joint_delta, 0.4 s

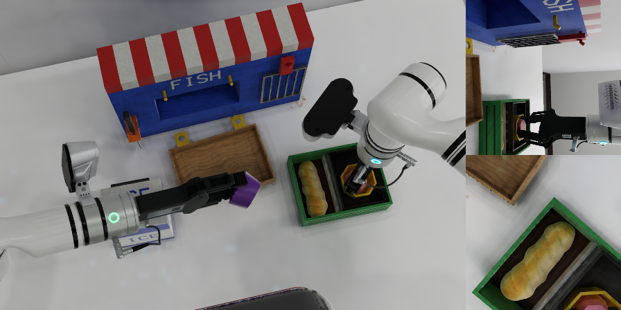R joints 45 106 71 64 44 -88 169, 352 -194 49, 0 -1 -100, 68 -73 0, 31. L joints -23 -92 -63 -64 47 -65 17, 330 27 216, 12 -96 -24, 1 -24 97, 46. Camera 99 70 1032, 32 -6 -95, -19 -98 0

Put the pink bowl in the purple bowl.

R501500500498500499500488 L500500500500500500500488
